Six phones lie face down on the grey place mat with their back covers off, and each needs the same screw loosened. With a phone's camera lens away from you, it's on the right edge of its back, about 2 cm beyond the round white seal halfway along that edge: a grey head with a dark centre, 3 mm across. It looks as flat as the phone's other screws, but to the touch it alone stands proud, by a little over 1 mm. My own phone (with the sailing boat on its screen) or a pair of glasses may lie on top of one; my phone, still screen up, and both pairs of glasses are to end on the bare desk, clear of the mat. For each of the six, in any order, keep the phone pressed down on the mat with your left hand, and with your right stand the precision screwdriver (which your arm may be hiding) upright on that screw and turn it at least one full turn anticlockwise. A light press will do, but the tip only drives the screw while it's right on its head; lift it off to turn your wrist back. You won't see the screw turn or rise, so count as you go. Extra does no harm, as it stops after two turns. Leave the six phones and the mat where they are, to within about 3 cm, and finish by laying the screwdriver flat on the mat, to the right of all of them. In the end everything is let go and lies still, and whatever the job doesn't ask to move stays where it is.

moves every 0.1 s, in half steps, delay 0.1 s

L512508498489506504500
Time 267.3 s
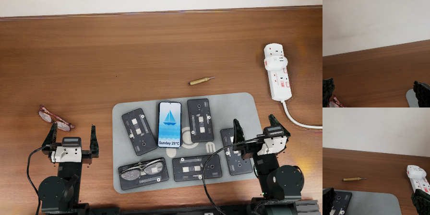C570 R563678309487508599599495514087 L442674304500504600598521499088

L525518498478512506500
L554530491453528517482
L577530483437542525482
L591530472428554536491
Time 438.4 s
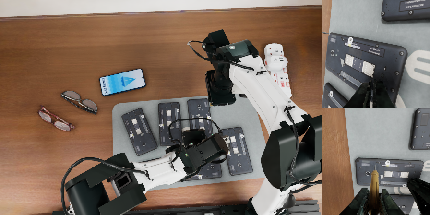C570 R541696329500600501510501401010 L532717307527576559519556419000

R493518486 L493514497
R493514486 L493514497
R492514488 L493514497
R492514488 L493514497
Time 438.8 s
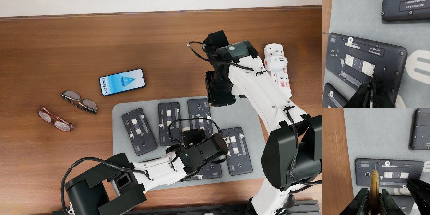C570 R540697328500600500510500401010 L532717307527576559519556419000

R493510491 L493514497
R498506495 L493514497
L493514497
L493514497
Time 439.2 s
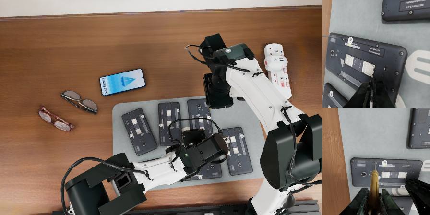C570 R540698327501600499510499400010 L532717307527576559519556419000

L493514497
R499502497 L493514497
R499504497 L493514497
R498504499 L493514497
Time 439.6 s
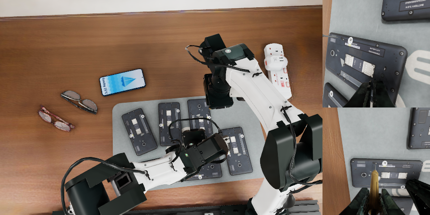C570 R540699327501600499510499400010 L532717307527576559519556419000

R498504499 L493514497
L493514497
R498504499 L493514497
L493514497
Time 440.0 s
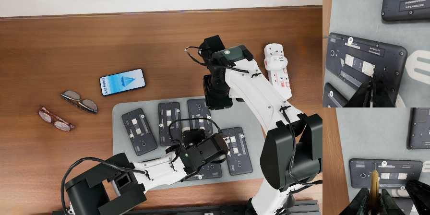C570 R539699327501600499510499400010 L532717307527576559519556419000

R500502500 L493514497
R500504500 L493514497
L493514497
R501504498 L493514497
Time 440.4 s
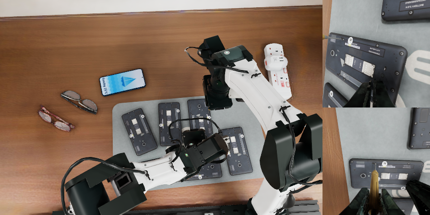C570 R539700327501600499510499400010 L532717307527576559519556419000

R501504498 L493514497
R501504498 L493514497
R501504498 L493514497
R501504498 L493514497
R501504498 L493514497
L493514497
L493514497
L493514497
L493514497
R501502498498478499491 L493514497
R501502498498456499491 L493514497
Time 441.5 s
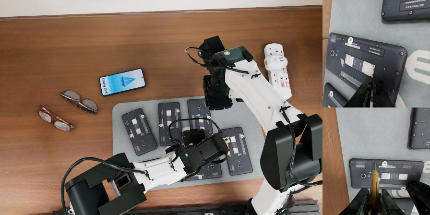C570 R539700327501600500511500401010 L532717307527576559519556419000

R501502498498416499491 L493514497
R501502498498384499491 L493514497
R501502498498362499491 L493514497
R501502498498352499491 L493514497
